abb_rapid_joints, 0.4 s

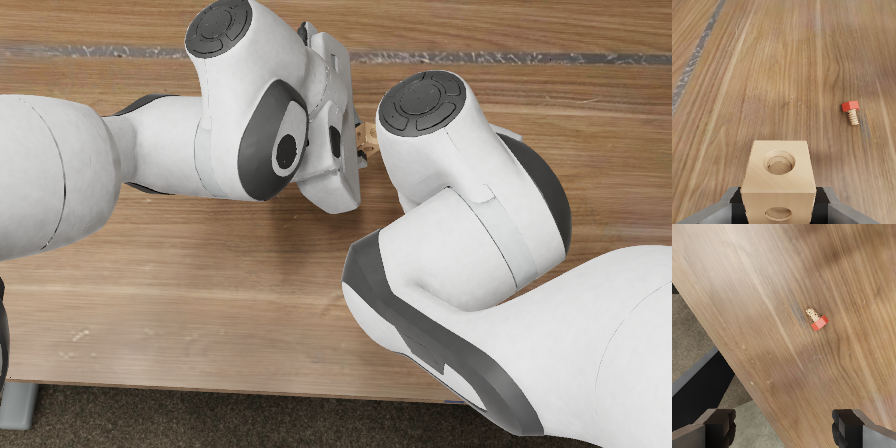R joints 13 3 5 -139 -16 129 14, 427 -141 187, -13 -27 -95, 87 -49 2, 56. L joints 20 41 -43 -114 1 155 117, 589 -24 131, 3 -45 -89, -100 -6 0, 27. Camera 152 -1 1013, 36 0 -93, 0 -100 0
T_ROB_R: MoveAbsJ [13.3,2.7,5.0,-139.3,-16.4,128.5,14.4], vmax, fine, tool0;
T_ROB_R: g_MoveTo 55.9;
T_ROB_L: MoveAbsJ [19.9,40.6,-43.3,-113.8,1.4,154.6,116.7], vmax, fine, tool0;
T_ROB_L: g_MoveTo 26.6;

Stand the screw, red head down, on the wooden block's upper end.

T_ROB_R: MoveAbsJ [15.8,15.7,6.2,-131.4,-28.4,131.9,6.7], vmax, fine, tool0;
T_ROB_R: g_MoveTo 55.6;
T_ROB_L: MoveAbsJ [32.4,62.9,-56.4,-101.1,-2.7,143.5,141.0], vmax, fine, tool0;
T_ROB_L: g_MoveTo 16.6;
